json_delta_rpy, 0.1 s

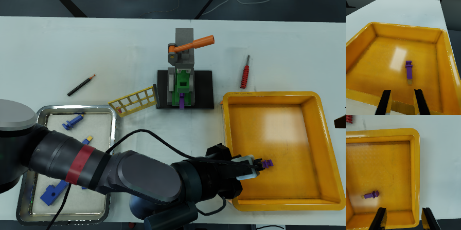R 249 -394 204, 6 -4 -100, -3 -100 4, 48. L 156 -156 116, 22 -84 -50, -97 -26 0, 31. Camera 139 14 612, 29 0 -96, 1 -100 1

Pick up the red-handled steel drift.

{"right": {"position": {"x": 16.7, "y": 5.6, "z": -12.6}, "rotation": {"roll": 0.5, "pitch": -1.4, "yaw": -2.5}}, "left": {"position": {"x": -0.4, "y": -0.1, "z": -0.3}, "grip": 0.67}}
